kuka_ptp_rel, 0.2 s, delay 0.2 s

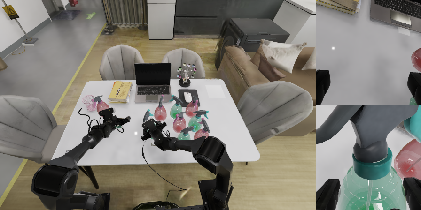R joints 50 108 -60 77 -31 -69, 373 19 103, 79 26 -55, 45 -86 23, 68. L joints -14 89 -52 -8 11 -16, 392 194 162, 75 -18 -64, 0 -96 27, 89. Camera -115 0 864, 66 -3 -75, -5 -100 0

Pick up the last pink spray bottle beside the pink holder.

R: PTP_REL {A1 1.28, A2 1.65, A3 -1.95, A4 3.09, A5 -5.74, A6 3.89}
R: GRIP(49.8)
L: PTP_REL {A1 3.77, A2 4.62, A3 1.37, A4 7.60, A5 -9.82, A6 -3.72}
L: GRIP(89.9)
